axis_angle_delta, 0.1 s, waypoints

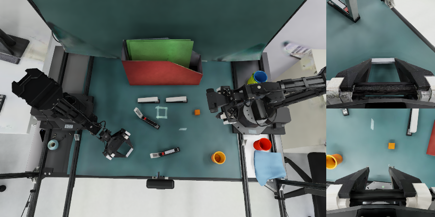R -29 -241 204, -3 26 -97, 99 14 1, 41. L -199 163 23, -42 -62 -66, -83 56 -1, 47. Camera -268 -2 975, 30 -1 -95, 2 -100 1

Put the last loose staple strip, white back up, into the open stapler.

right position: 0.0 0.0 0.0; rotation: -0.70 -0.58 0.41 0.3; gripper: 4.2
left position: 0.1 0.4 -0.9; rotation: -0.75 0.65 0.09 3.9; gripper: 0.2
